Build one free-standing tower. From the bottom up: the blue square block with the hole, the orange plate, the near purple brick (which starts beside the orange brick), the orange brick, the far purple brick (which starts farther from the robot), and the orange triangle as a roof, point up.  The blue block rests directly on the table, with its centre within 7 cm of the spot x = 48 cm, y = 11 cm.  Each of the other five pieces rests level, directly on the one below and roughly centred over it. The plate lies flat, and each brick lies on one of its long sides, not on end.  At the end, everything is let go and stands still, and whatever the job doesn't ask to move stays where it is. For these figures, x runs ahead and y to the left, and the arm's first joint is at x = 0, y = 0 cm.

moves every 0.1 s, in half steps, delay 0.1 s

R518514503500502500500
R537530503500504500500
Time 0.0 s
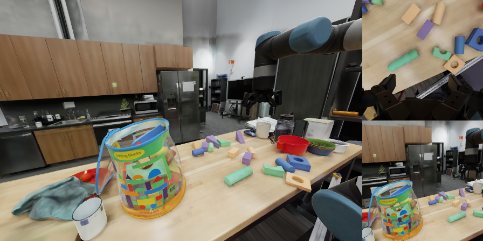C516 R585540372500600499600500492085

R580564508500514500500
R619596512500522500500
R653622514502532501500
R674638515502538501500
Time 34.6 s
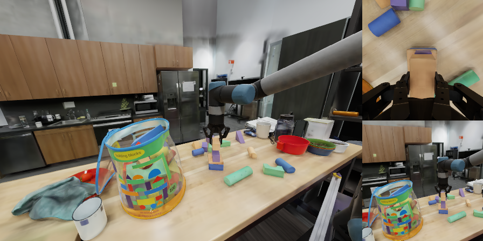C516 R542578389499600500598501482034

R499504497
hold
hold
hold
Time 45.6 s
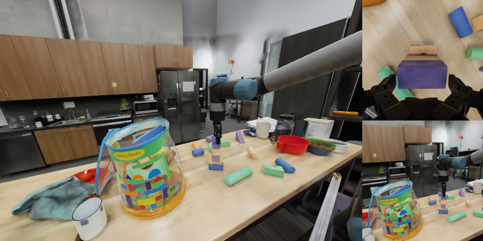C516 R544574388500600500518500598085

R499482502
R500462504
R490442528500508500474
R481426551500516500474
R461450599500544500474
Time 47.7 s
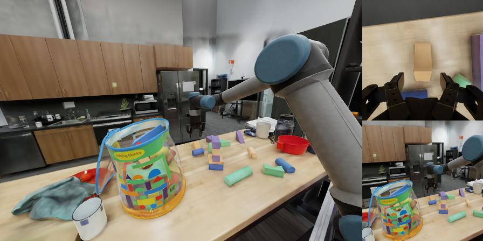C516 R522590442500600500597500525059

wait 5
R501512498
R501524498
R501548498
R501570498
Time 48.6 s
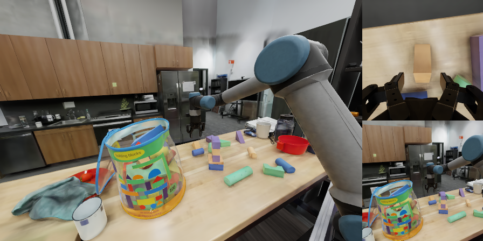C516 R522591442500600500597500525059

R501584498
R501594496
R501582496
R501568496
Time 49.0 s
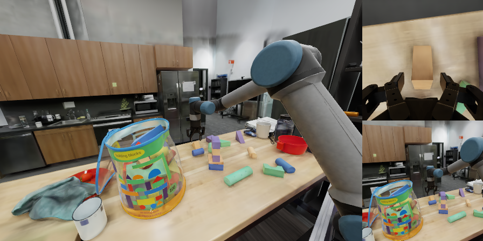C516 R522600443499600500597500525059

R501550496
R501536496
R501522496498500499460
R501512496498500499460
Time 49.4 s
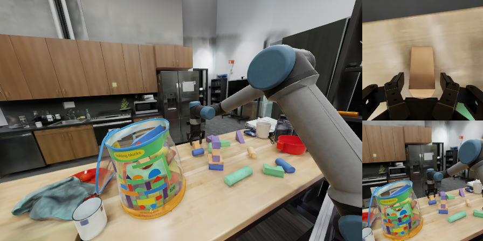C516 R522606442499600500597500525059

R501502496498500499460
R501492496
R501492496498500499460
R501492498500500500465
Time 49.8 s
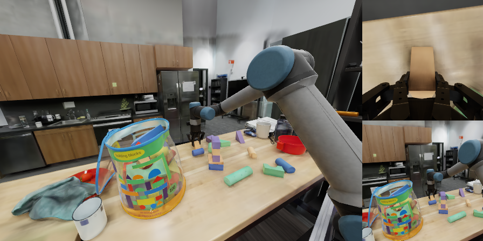C516 R522607442500600500597500525035

R501492498500500500466
R499494497500500500466
R499494497
R499494497
R498494499
R498494499
R498494499
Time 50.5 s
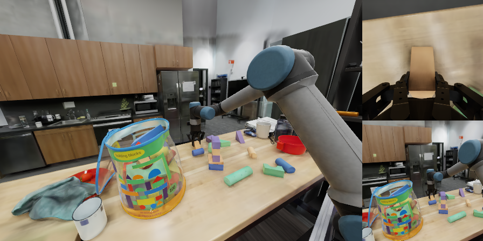C516 R522606442500600499597500525035

hold
hold
hold
hold
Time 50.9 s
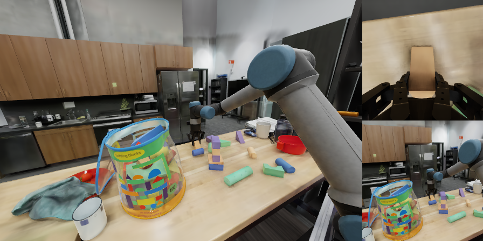C516 R522605442500600500597500525035

R500484500
R498466499
R501416496
R502374494
R508332479500504500490
R513304464500510500490
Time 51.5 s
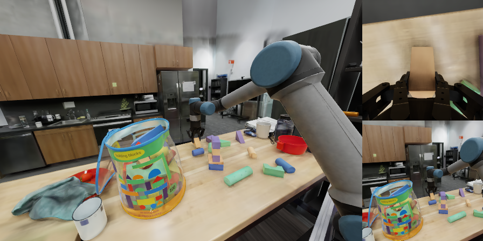C516 R522597442500600500597500525035

R526302429500522500490
R538308399500530500490
R552340359500540500490
R563372329500546500490
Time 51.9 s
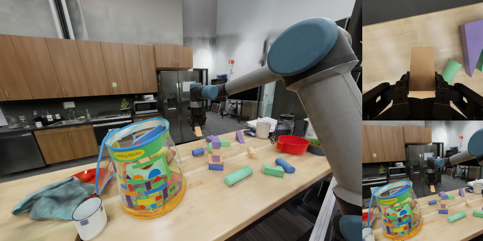C516 R525573435500600500598500517035

R572408307500548500490
R579434293500548500490
R579458293500544500490
R577476298498538499490
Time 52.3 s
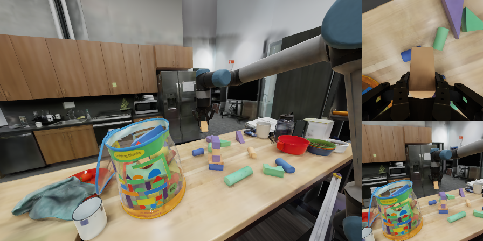C516 R532560413500600500600500498035

R562500338498528499490
R548518375498520499490
R532522418498512499490
R518520451500508500490
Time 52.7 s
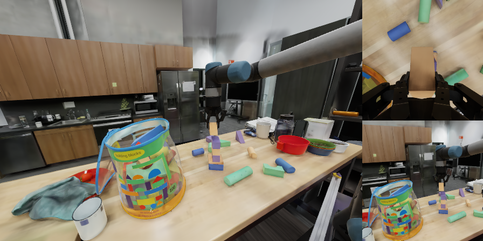C516 R540558393500600500599500485035

R510514474
R505510487
R502508494
R501506498
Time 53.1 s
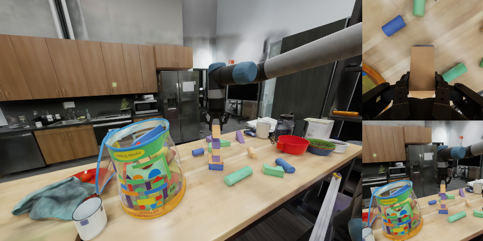C516 R542559388500600500598500482035

R501506498
hold
hold
hold
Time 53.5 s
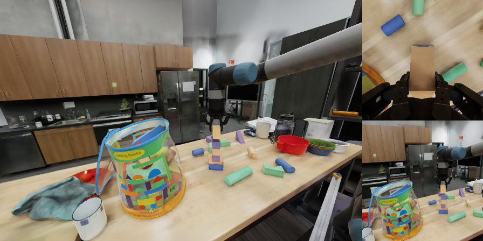C516 R542560388500600500598500482035

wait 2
R499508502
R499516504
R499524504
R499530502
R499528502
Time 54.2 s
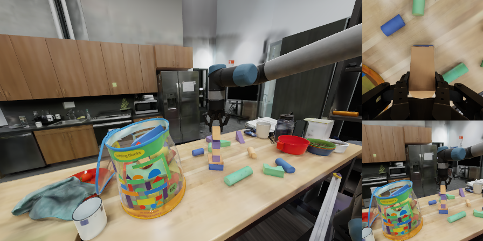C516 R542561388499600500598501482035

R502522501
R502516501498498499540
R502512501498498499540
R499508502498500499540
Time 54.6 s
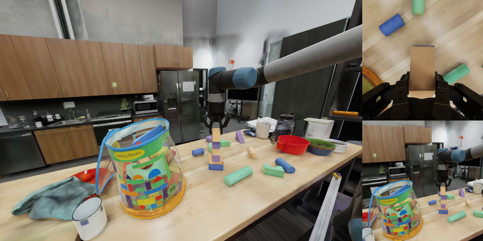C516 R542563388499600500598501482035

R499508502498500499540
R499506502498500499540
R499504502500500500534
R501502503500500500518
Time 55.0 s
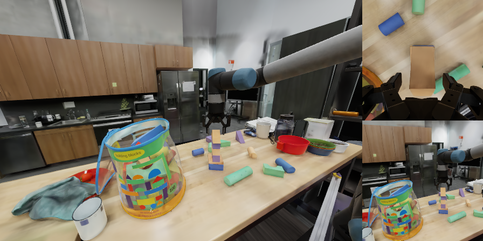C516 R542564388500600500598500483071

R502500501500500500510
R502500501500500500510
hold
R500478500
